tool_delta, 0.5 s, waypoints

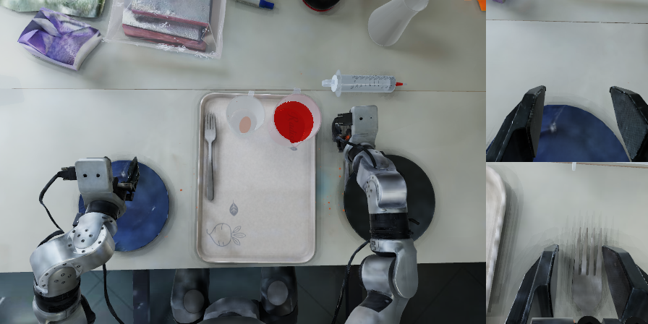R 264 709 122, -5 77 63, 100 0 8, 32. L -205 615 33, 1 65 76, 100 -1 -1, 49. Camera 722, 5 100 5, 100 -5 0

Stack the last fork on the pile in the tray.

R480493485503500496499 L499500500501500500501
